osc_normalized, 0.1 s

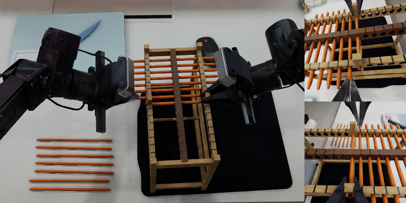R 360 -135 201, -2 86 -51, 100 1 -1, 12. L 374 19 191, 10 -81 -57, -99 0 -17, 5. Camera 0 2 830, 49 -3 -87, -6 -100 1

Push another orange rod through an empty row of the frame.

[0.000, 0.000, 0.000, 0.000, 0.000, 0.000, 1.00, 0.002, -0.007, 0.000, 0.000, 0.000, 0.000, 1.00]
